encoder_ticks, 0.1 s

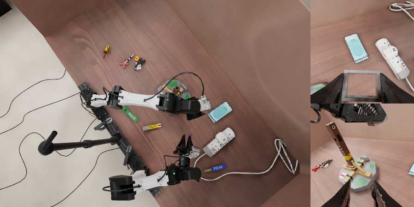R joints -27 67 33 2 -71 -11, 309 -225 223, 68 71 -19, 63 -70 -34, 24. L joints -45 131 138 -50 -6 -17, 452 -157 261, 60 -42 -68, -46 -88 14, 43. Camera 181 -132 1406, 8 12 -99, 81 -58 0
1746,2805,2429,2067,1244,1926,24,1531,3542,3616,1479,1978,1860,43

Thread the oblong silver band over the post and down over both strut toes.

1746,2805,2429,2067,1244,1926,24,1543,3466,3632,1454,1944,1812,32
